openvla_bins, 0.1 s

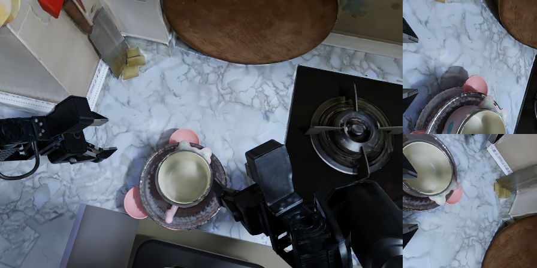R 60 82 595, -37 -31 87, 89 -39 24, 59. L -201 5 682, 53 -3 85, 33 93 -18, 58. Camera 782, 0 -31 -95

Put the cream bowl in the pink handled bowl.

128 128 128 128 128 128 140 128 128 128 128 128 128 141
